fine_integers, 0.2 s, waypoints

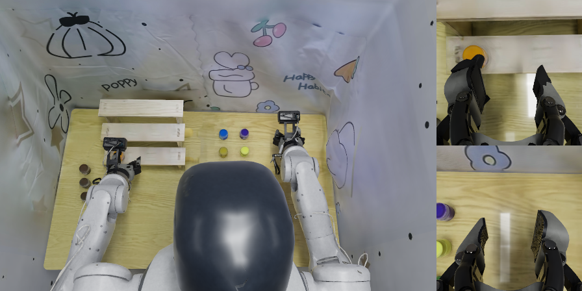R 524 -237 110, 76 -1 -64, 0 -100 1, 55. L 424 303 124, 71 -3 -71, -4 -100 0, 54. Camera 28 10 1288, 36 -1 -93, -1 -100 0
52387,-23654,11039,28429,13,13214,5461,42384,30275,12410,28847,-535,11986,5385

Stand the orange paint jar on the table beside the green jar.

52395,-23672,11051,28450,12,13212,5450,41970,35614,12388,28917,-297,12003,5472
